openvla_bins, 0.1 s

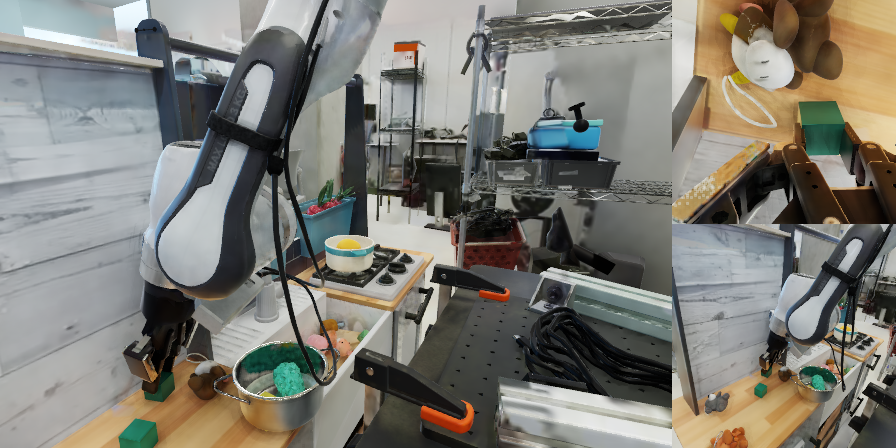R -255 220 547, -27 92 29, -20 24 -95, 28. Camera 382, 0 -97 -25

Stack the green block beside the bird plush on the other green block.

130 119 121 128 128 128 0
